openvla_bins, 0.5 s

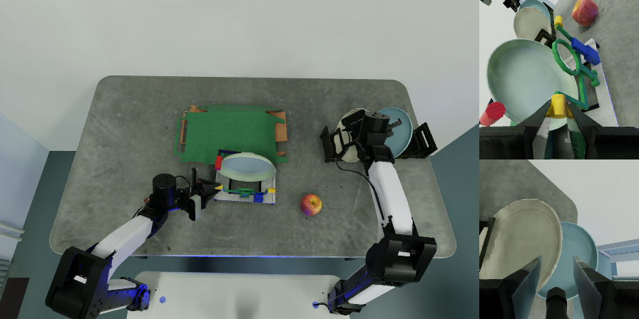R 426 -100 886, 46 -36 81, 72 -38 -58, 35. L -69 88 882, 84 -20 50, -5 89 45, 16. Camera 959, 2 -44 -90

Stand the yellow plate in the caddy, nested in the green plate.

135 119 141 127 130 126 103 128 128 128 128 128 128 0
